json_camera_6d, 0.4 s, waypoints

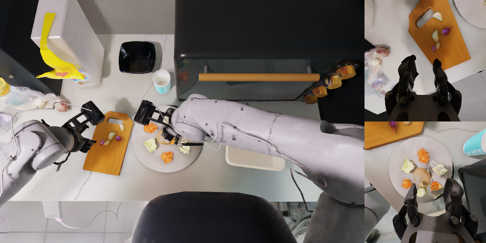R -47 13 800, -35 9 93, 37 -90 22, 69. L -320 53 797, 8 -1 100, 68 73 -5, 40. Camera 877, 0 -29 -96
{"right": {"position": [-0.047, 0.013, 0.800], "rotation": [-0.864, -0.419, -0.280, 0.367, -0.904, 0.219], "gripper": 0.069}, "left": {"position": [-0.320, 0.053, 0.797], "rotation": [0.726, -0.685, -0.061, 0.684, 0.728, -0.046], "gripper": 0.040}}

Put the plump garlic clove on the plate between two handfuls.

{"right": {"position": [0.094, 0.044, 0.771], "rotation": [-0.788, -0.595, -0.159, 0.572, -0.803, 0.169], "gripper": 0.070}, "left": {"position": [-0.275, 0.047, 0.825], "rotation": [0.744, -0.665, 0.061, 0.662, 0.723, -0.199], "gripper": 0.039}}
